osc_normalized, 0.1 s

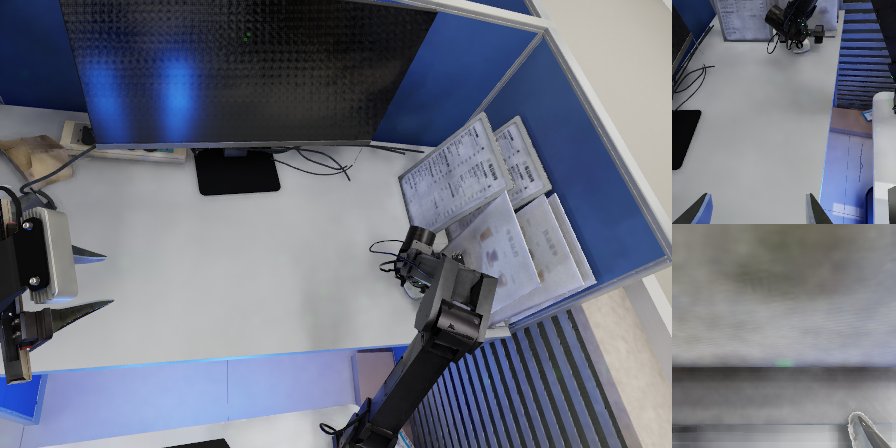R 322 -595 15, -3 -77 -64, -100 3 0, 87. L 199 86 415, 27 -83 -49, -96 -22 -16, 45. Camera 10 -7 878, 46 -33 -82, -15 -94 30

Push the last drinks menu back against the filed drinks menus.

[0.001, -0.063, 0.000, 0.000, 0.000, 0.000, -0.99, 0.000, 0.000, 0.000, 0.000, 0.000, 0.000, -0.04]
